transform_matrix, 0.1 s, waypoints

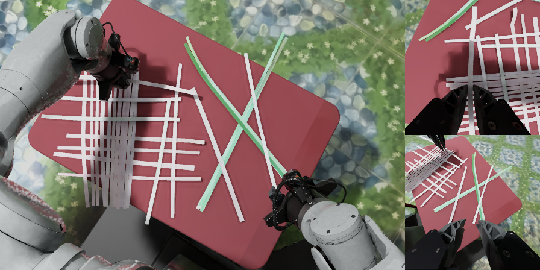R 292 -49 152, 22 44 -87, 89 -45 0, 27. L 315 377 49, 12 -23 -97, -90 -43 -1, 8. Camera 127 36 1172, 16 11 -98, 56 -83 0
right matrix: 0.389 0.895 0.220 0.292 0.781 -0.447 0.437 -0.049 0.489 0.002 -0.872 0.152; gripper: 0.027
left matrix: 0.415 -0.902 0.119 0.315 -0.872 -0.432 -0.231 0.377 0.259 -0.008 -0.966 0.049; gripper: 0.008

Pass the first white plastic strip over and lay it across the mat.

right matrix: 0.425 0.874 0.238 0.287 0.758 -0.487 0.434 -0.077 0.495 -0.004 -0.869 0.159
left matrix: 0.500 -0.855 0.139 0.311 -0.826 -0.519 -0.217 0.413 0.258 -0.006 -0.966 0.043; gripper: 0.001
